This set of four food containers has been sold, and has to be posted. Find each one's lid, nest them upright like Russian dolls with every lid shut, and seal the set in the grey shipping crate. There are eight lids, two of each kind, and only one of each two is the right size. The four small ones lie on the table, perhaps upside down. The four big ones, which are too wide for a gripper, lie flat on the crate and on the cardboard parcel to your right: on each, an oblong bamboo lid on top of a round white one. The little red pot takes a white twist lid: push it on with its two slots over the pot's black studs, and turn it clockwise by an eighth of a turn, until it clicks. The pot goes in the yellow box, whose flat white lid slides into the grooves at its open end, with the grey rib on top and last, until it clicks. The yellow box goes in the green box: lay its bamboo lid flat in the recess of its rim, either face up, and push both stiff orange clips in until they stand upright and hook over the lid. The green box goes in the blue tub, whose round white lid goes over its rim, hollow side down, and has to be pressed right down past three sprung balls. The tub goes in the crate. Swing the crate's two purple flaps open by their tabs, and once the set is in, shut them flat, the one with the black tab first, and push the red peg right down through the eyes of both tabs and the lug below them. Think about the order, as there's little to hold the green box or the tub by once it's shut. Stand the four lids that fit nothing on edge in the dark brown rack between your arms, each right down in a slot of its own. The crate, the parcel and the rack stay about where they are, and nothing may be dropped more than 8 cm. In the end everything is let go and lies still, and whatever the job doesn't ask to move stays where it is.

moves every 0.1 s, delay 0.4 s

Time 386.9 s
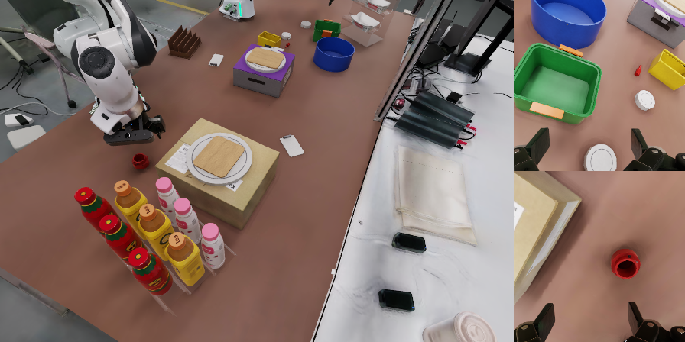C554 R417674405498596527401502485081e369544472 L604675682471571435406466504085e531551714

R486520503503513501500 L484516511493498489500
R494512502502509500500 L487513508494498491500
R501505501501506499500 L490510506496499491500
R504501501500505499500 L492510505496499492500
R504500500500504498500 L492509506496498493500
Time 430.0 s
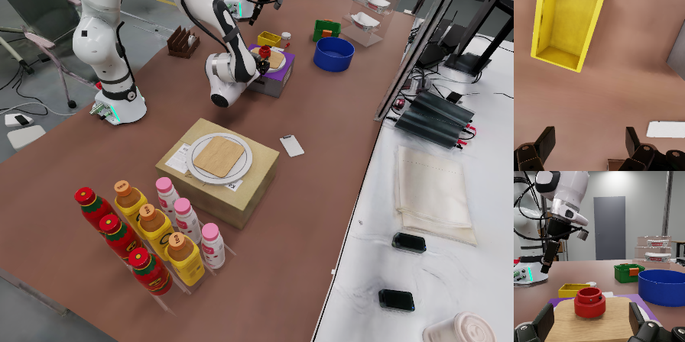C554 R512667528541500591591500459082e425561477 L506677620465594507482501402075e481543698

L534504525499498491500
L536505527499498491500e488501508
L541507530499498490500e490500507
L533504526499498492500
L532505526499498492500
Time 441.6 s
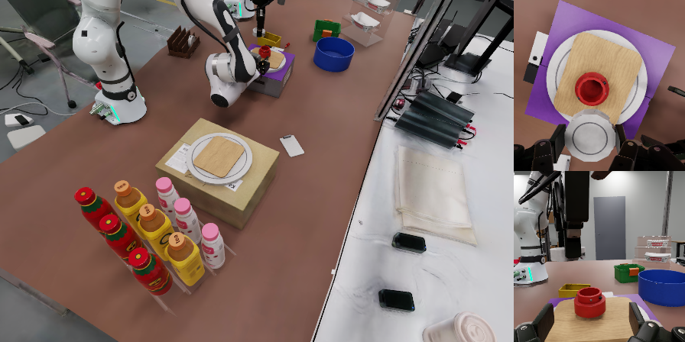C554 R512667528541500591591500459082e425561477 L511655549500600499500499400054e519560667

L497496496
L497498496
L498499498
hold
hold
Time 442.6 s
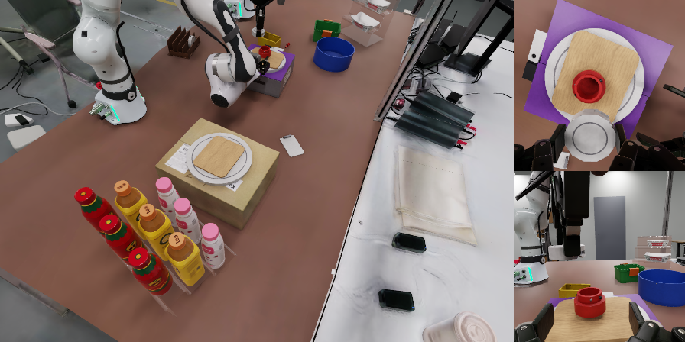C554 R512667528541500591591500459082e425561477 L510654547500600500501500400054e519562665

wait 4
L501500502
L506506503500499493490
L511512505500499486490
L512518507500499481490
L511521508500500478490
L511520507500500479490
L511517506499500481490
L510510505499500486490
L509508504499500490490
L508506504499501493490
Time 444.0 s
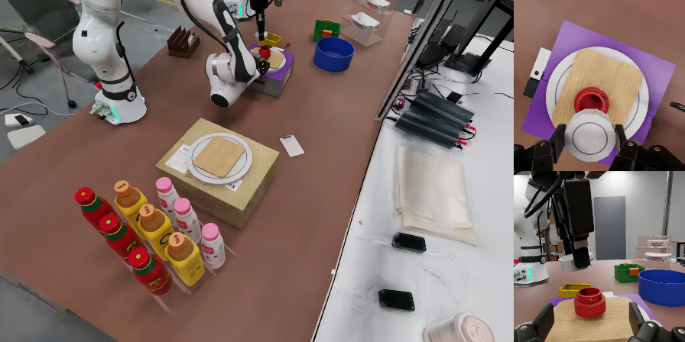C554 R512667528541500591591500459082e425561477 L515659549518598501502501400054e518562663

L507507504499501495490
L505506503498501496490
L502507502498500497490
L501508501498500498490
L500508500
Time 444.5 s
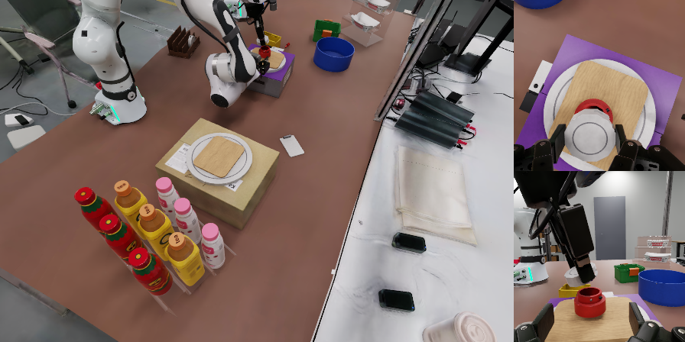C554 R512667528541500591591500459082e425561477 L517664550532595502502502400054e515563661

L500506499
L500505499
L499504499
L499503498
L499503498
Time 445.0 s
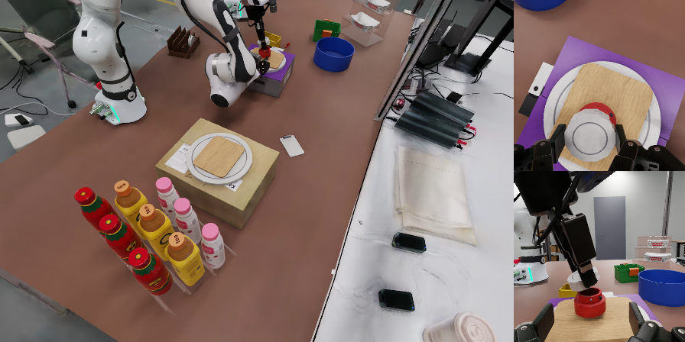C554 R512667528541500591591500459082e425561477 L518667551533594502503502400054e515563661

L499503498
L500502500
hold
L501498502
L501496502
L501497501
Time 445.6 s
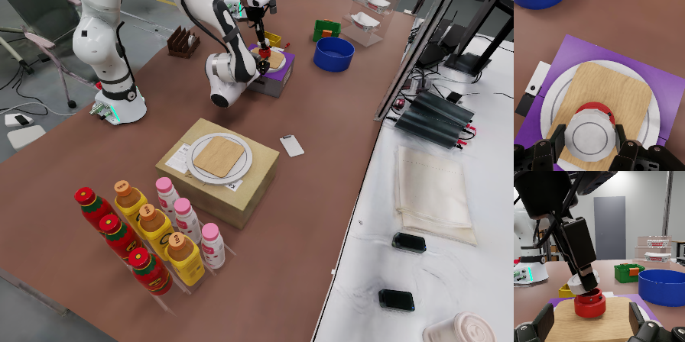C554 R512667528541500591591500459082e425561477 L518668550533594501502501400054e514563661

hold
hold
L499502500
L499502500
L499502500
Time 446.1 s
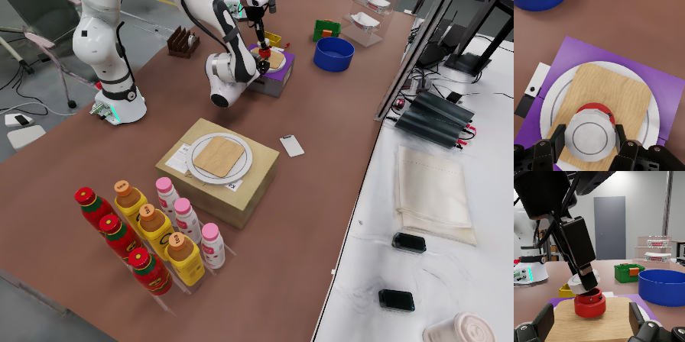C554 R512667528541500591591500459082e425561477 L518667550535594500502500400054e513562661

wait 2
L498503499
L498505499
L498507498
L498508498
L498509497
L498510497
L498509496
L498508496
L500506495
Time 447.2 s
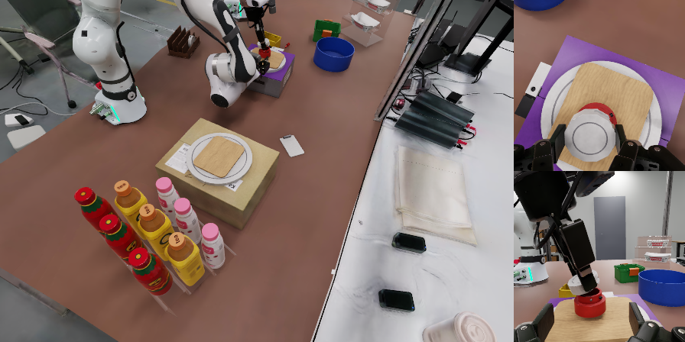C554 R512667528541500591591500459082e425561477 L518668551535594501502500400054e513562661

L502506495
L504505495
L505505495500501502490
L504506495500501505490
L503506496500502508490
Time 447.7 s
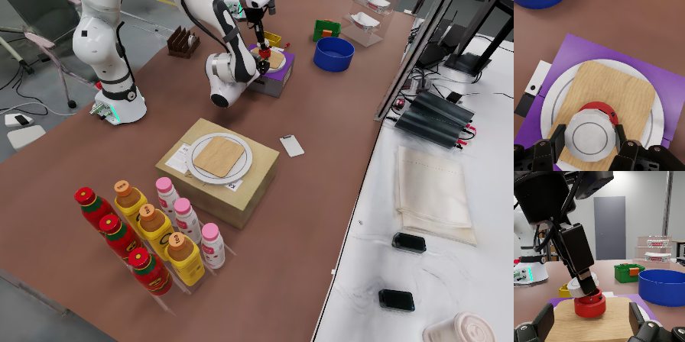C554 R512667528541500591591500459082e425561477 L518669551535594501502500400054e513562661

L502507497501502511490
L501507498501502513490
L499507499501502515490
L497507498501502515490
L496507498501502516490
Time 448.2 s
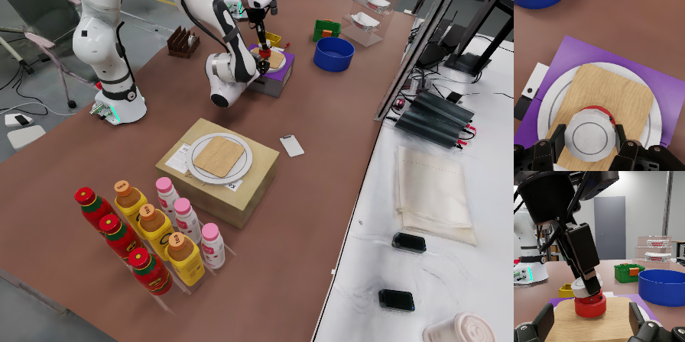C554 R512667528541500591591500459082e425561477 L520670550533594500503499400054e514562661

L496507498501502516490
L495506497501502516490
L495505497501502516490
L495504496500502516490
L495504494500503515490
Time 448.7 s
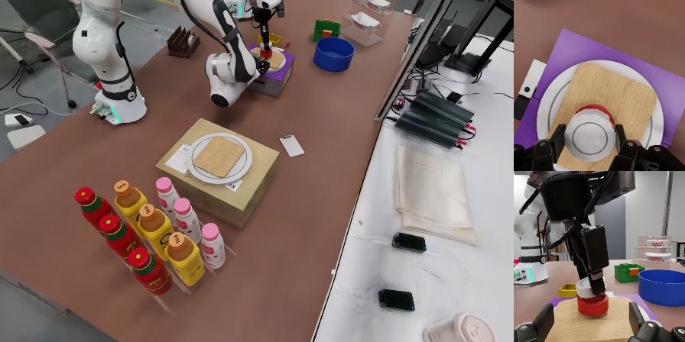C554 R512667528541500591591500459082e425561477 L521671551521598500503499400054e518563663

L495505494500503513490
L494506493500502510490
L494508493500502508490
L494510493500502507490
L494513493500502507490
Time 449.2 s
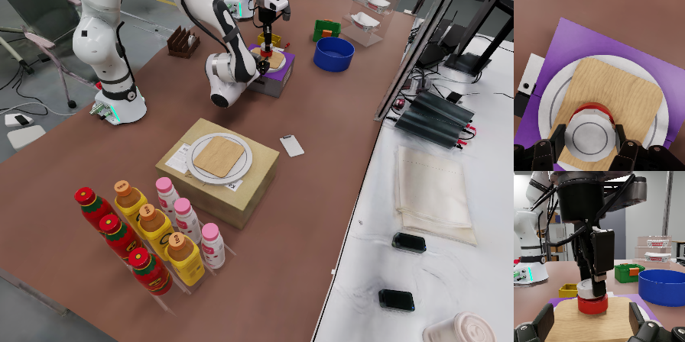C554 R512667528541500591591500459082e425561477 L522672551508600500503500400054e522564664

L494515493500502507490
L494514493500502507490
L495512493500502506490
L496508494500502505490
L496508494500502505490
L496508494500502505490
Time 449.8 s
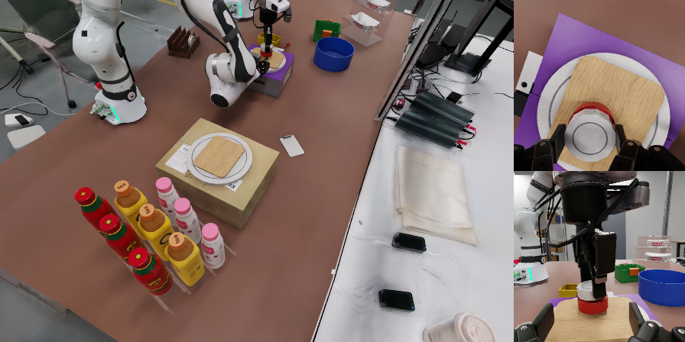C554 R512667528541500591591500459082e425561477 L521674551505600500503500400054e524564664

L496508494500502505490
L496508494500502505490
L496508494500502505490
L496508494500502505490
L496508494500501505490
L496508494500501505490
L496508494500501505490
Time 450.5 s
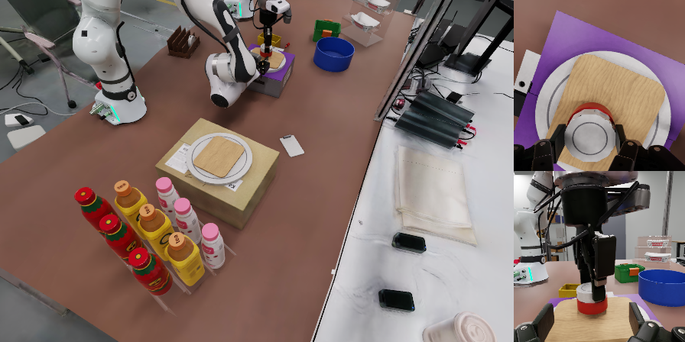C554 R512667528541500591591500459082e425561477 L521674551505600500503500400054e524565664

L496508494500501505490
L496508494500501505490
L496508495500501505490
L496508495500501505490
L496508495500501505490
R502500506 L496504495500501505490
R504500513 L496501495500501505490
R506500519 L496497495500501505490
R508500524 L496493495500501505490
R511502525 L496488495500501505490
R512503523499503501500 L496483495500501505490
R512504519499503501500 L496481496500502504490
R511504515499503502500 L497481498501502504490
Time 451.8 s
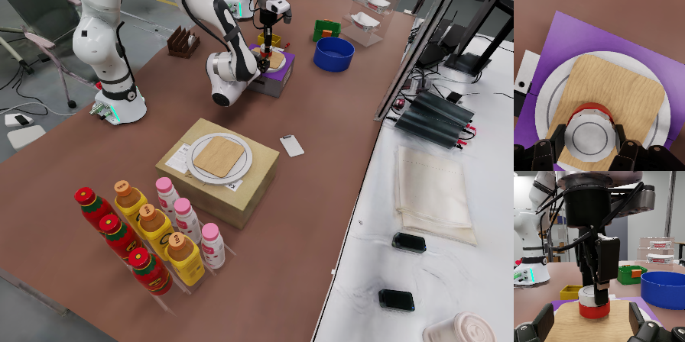C554 R512666531539499592592500461082e425561478 L521674551504600500503500400054e524565664

R511504512499504502500e500501514 L498481501502502503490
R511504510499504502500e500501514 L498481502502501503490
R510504510499504502500 L498481502502501503490
R509504510499503502500 L498481503502501502490
R509504508499503502500 L499482504502502502490
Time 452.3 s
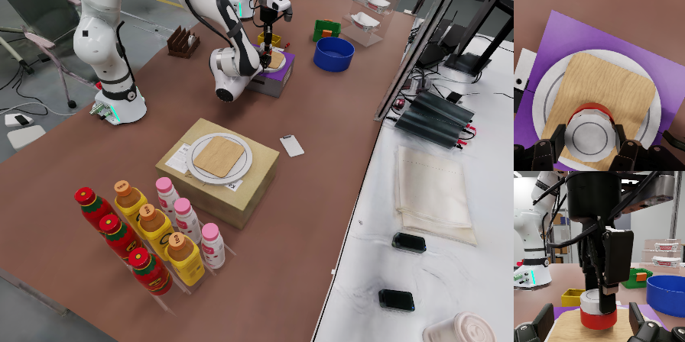C554 R513665538538498592592499462082e425562480 L521671549502600499503498400054e524565664

R509504504499504502500 L499484504502502502490
R509504502499504502500 L499486505
R508504501499504502500 L499488505
R508504501499504502500 L499489505
R508504501499504502500 L499489505
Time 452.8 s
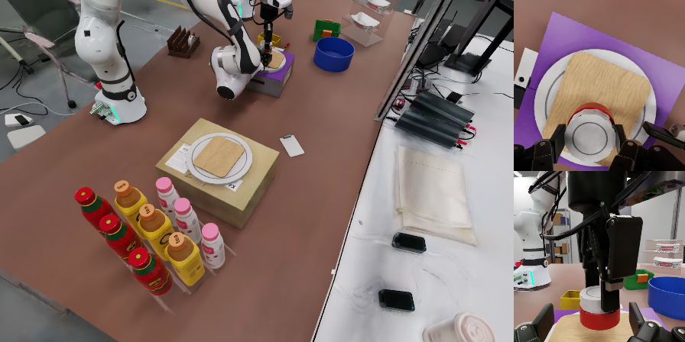C554 R514665541538498593593498462082e426562483 L521668549502600499503499400054e524565664

R506503502499503502500 L499489505
R503502502 L500490504
L501492503
L500496502
R501499498 L500499502
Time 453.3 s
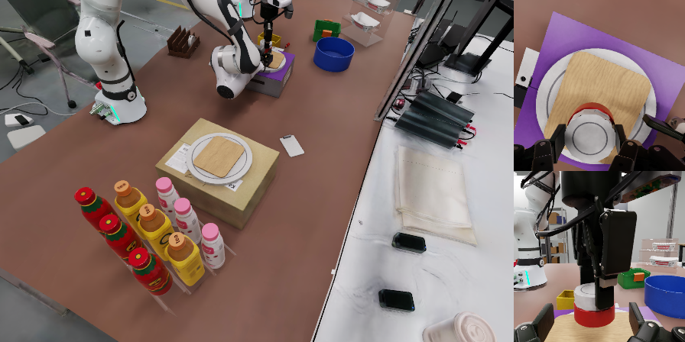C554 R515666541540499592592499460082e426562483 L520667549501600500502500400054e524565665

R500499498
hold
hold
hold
hold
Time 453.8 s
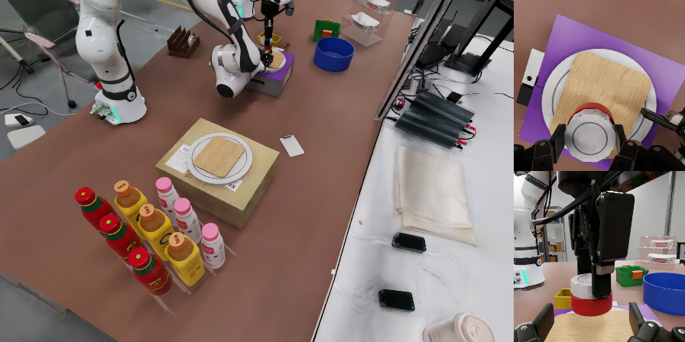C554 R516667542541500591591500459082e426562484 L520665550500600500501500400054e524564665

hold
R502501509
R504502517
R507504525
R508506530
R508507529
R508507524500499501500
R509506519
R509505516e505508514
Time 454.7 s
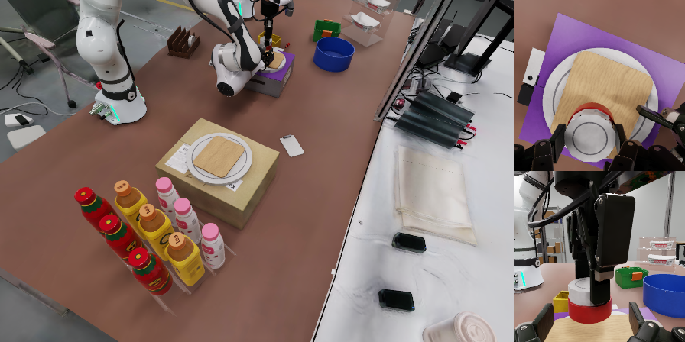C554 R517666545542500591591500458082e426562485 L520665550500600501501501400054e524564665

R508504511e504507513
R506505511
R505504510
R505504508
R505504505
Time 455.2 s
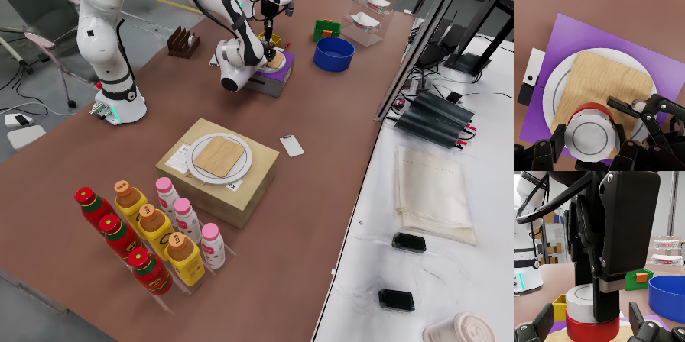C554 R520667553541500591591501459082e427564489 L520665550500600501501501400054e524564665

R504504502
R503504501
R503504501
R503504501499500500460
R503504501499500500460
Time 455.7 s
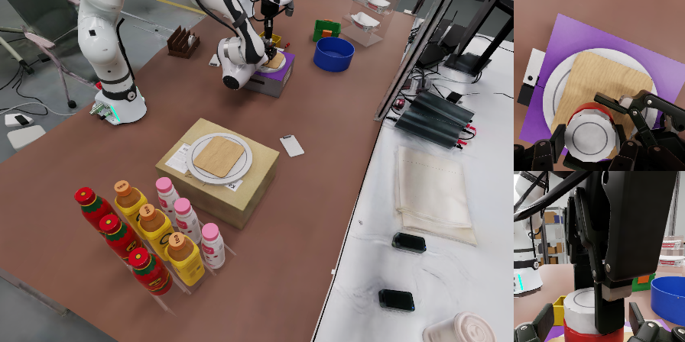C554 R521667556541500591591501459082e427565491 L520665550500600501501501400054e524564665

R502504501500500500460
R501503501500500500460
R500502501500499500460
R499501501500499500460 L500499499
R499500500500499500460 L500498498
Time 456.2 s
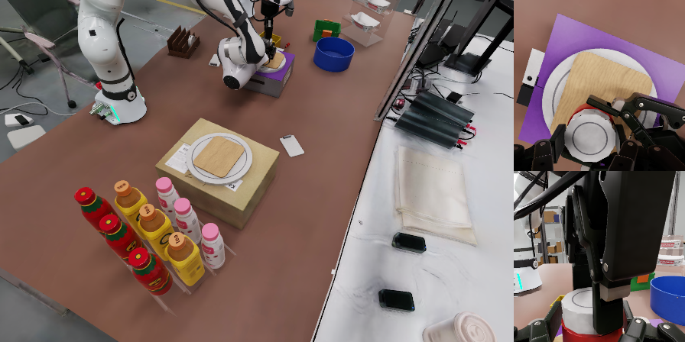C554 R521667556541500591591500459058e427565492 L520665550500600501501501400054e524564665

L499498498
L499498498
L499498498
L499498498
L499498498
L499499498
R498501501 L499499498
R498501501 L499499498
R498501501 L499501498
R498501501 L499503498
R498501501e499501508 L499505498
R498501501e498501509 L499507498
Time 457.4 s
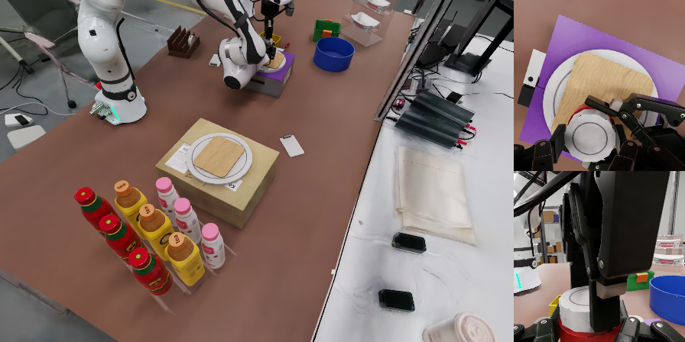C554 R522668556541500591591500459058e428566492 L521665550500600501501501400054e524564666

R498501501 L499507498
L499507499
L499507498
L500506498
L500506498
L500506498
L500505498
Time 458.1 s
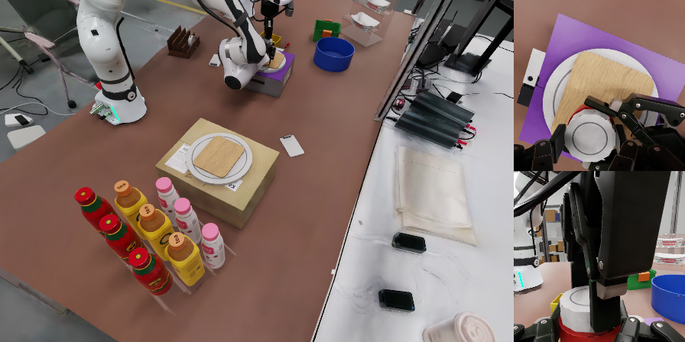C554 R521668556540501592592500460058e427566494 L520666550500600501501501400054e524564666

L500505498
R501498500 L501504498
R501498500 L501504498
R501497500 L501503498
R501497500 L501503498
R501496500 L501502498
R501496500 L501502498
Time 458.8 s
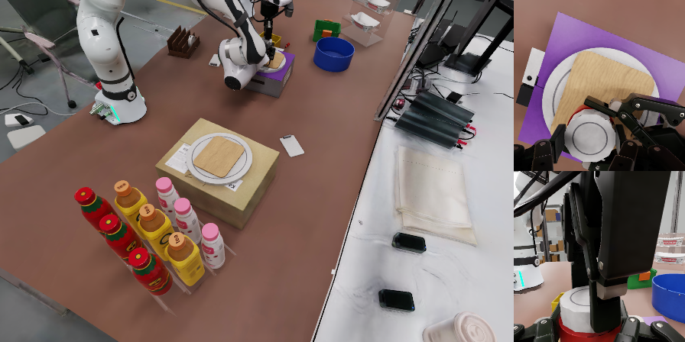C554 R521669556540501592592501460058e427566494 L520666550500600500501500400054e524564665

R501496500 L501502498
R501496500 L501501498
R501496500
R500496501
R500496502
R499496502 L499501500500507500490
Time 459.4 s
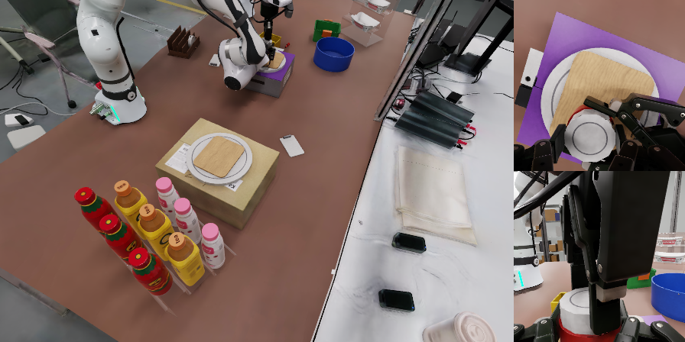C554 R521669556540501592592501460058e428566494 L520667550500600500501500400054e525564665

R499496502 L499500501500514500490
R499496502 L499500501500522500490
R498496503 L499500501500526501490
R498497503 L499500502500528501490
R498497503 L499500502501529502490
R498497503 L499500502501530502490
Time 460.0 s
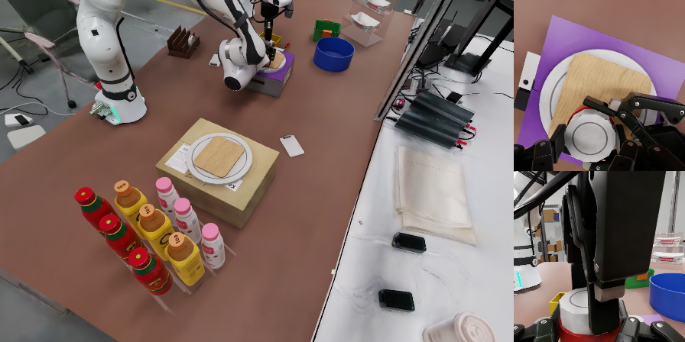C554 R522669555541501591591501459058e428566494 L521667550501600500495500400054e525564665

R499497502 L499501502501530502490
R499497502 L499501501500530502490
R499497502 L499501501500529502490
R499497502 L499501501500530502490
R499497502 L499501502500530502490
